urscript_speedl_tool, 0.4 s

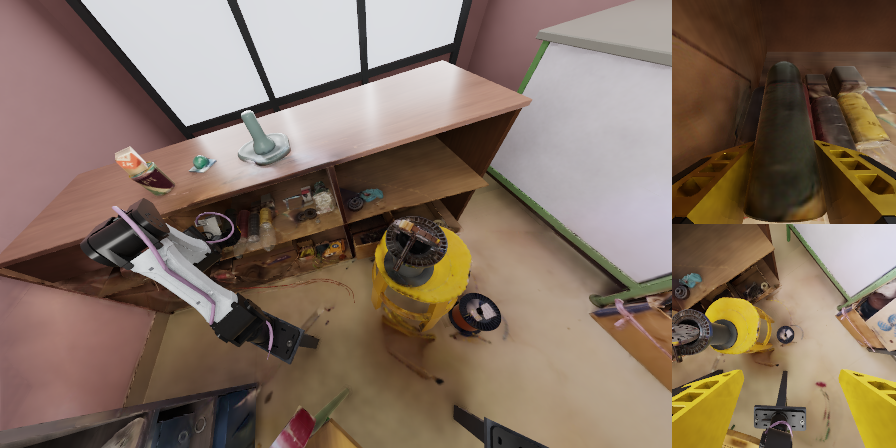R 413 251 72, 15 89 43, 93 1 -35, 94. L -568 569 432, -22 49 84, 97 -2 26, 54. Camera 661, -15 80 58, 98 18 0

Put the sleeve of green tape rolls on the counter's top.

speedl(in_tool([0.000, 0.000, 0.000, 0.00, 0.00, 0.00]), a=5) # right
rq_move(0) # right
speedl(in_tool([-0.031, 0.092, -0.262, 0.01, -0.16, -0.08]), a=5) # left
rq_move(219) # left
